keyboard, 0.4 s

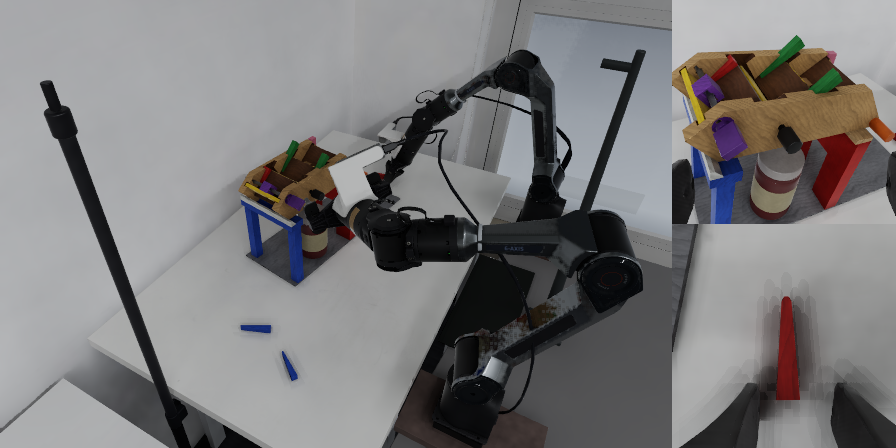R 162 760 1163, -34 93 17, 47 1 88, 33. L -2 479 676, -36 28 89, 88 -21 43, 88. Camera 775, 0 63 78, 100 0 0

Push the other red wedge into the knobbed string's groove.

R> x1 L> x1
